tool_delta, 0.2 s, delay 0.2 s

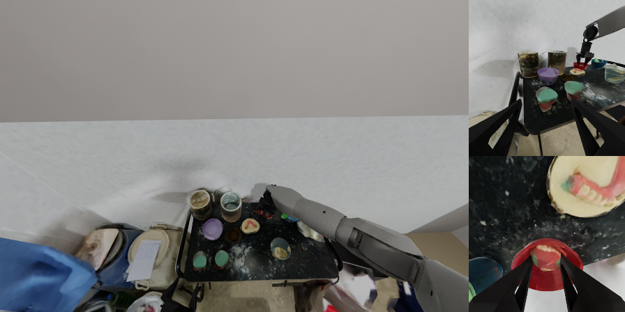R 192 860 439, 1 100 0, -89 1 45, 46. L -190 790 100, 28 5 96, 96 0 -28, 84. Base. Camera 897, 0 67 74, 100 0 0

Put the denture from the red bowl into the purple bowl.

R514499431500500500454 L500500500500500500501 B500500500
